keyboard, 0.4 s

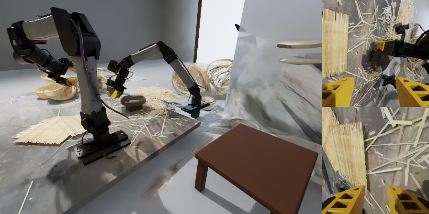R -306 290 842, -43 79 -44, 51 62 60, 28. L -415 144 683, 33 67 67, 29 -75 60, 52. Camera 458, 0 40 92, 100 0 0

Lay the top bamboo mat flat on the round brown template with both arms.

R> a30 f34 s24 k3 q1 j1 x3 L> x1
